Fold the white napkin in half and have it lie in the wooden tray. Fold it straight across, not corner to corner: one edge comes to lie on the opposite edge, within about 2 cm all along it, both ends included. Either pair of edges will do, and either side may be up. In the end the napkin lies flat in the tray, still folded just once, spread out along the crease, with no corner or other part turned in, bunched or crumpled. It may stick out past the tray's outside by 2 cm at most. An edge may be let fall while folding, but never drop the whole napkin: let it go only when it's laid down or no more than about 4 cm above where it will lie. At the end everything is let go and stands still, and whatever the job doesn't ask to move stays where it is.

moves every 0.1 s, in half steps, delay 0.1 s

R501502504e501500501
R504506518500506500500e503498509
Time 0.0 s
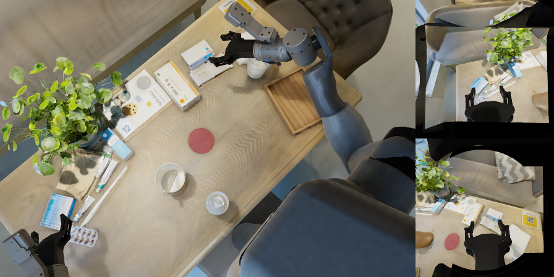C576 R503706369427560534544502590072e594695286 L395708246457559568584498554072e484693159

R511510537497512500500e505494517
R516518551496516499500e509492527
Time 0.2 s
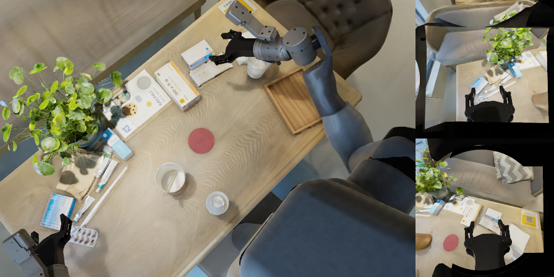C576 R503707371428560535545502589072e594695286 L395708246457559568584498554072e484693159

R524524565494522497500e512488533
R537532576493526496500e514486537
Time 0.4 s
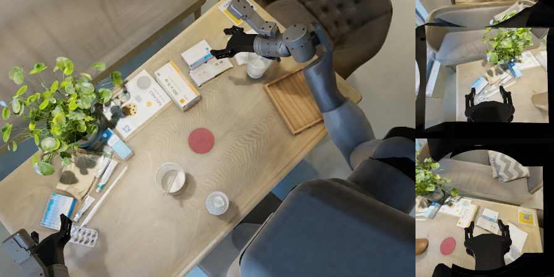C576 R505709377431561540552504585072e595694289 L395708246457559568584498554072e484693159

R548536581493530493500e515484538
R559542584492532491500e515480541
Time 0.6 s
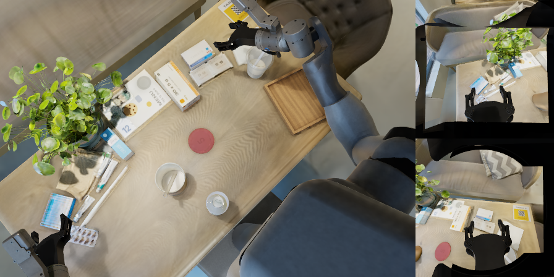C576 R508711383434562543558505581072e596693292 L395708246457559568584498554072e484693159

R569544580489534488500e516478543
R581544578489534486500e515476541
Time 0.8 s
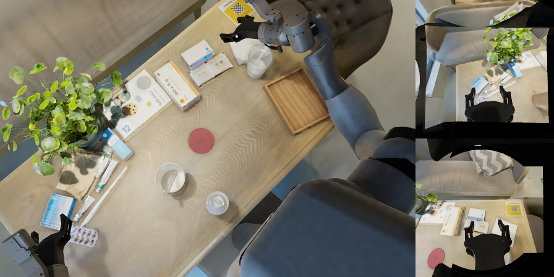C576 R516716394444566550570506571072e598690297 L395708246457559568584498554072e484693159

R585540571490532484500e513476540
R584538561490530484500e512476536
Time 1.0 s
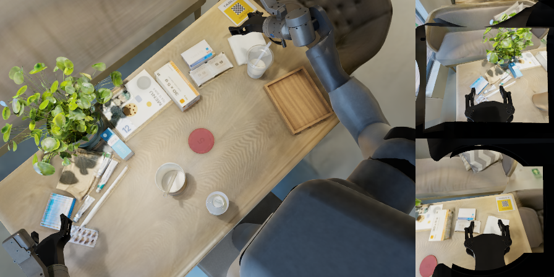C576 R524721401453571553579505562072e599688301 L395708246457559568584498554072e484693159

R580532548489528486500e511478531
R570524538490522487500e508482526
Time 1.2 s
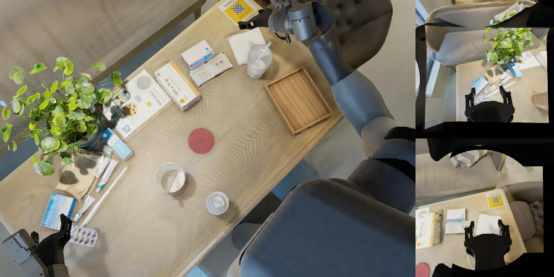C576 R533724407463575555585503553072e601686304 L395708246457559568584498554072e484693159

R555516528496516490500e507486519
R532510516497510494500e505490511
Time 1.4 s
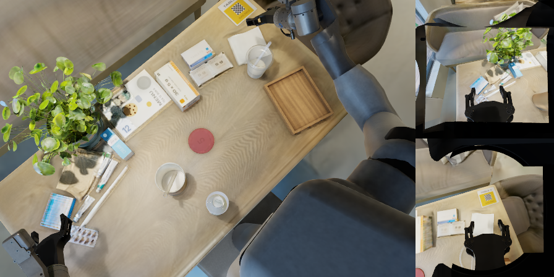C576 R539726410470578555589501546072e602684306 L395708246457559568584498554072e484693159

R513506504e503496506
hold
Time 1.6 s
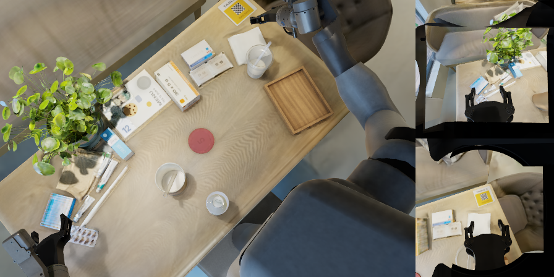C576 R542727411473579556590500544072e602683307 L395708246457559568584498554072e484693159

hold
hold
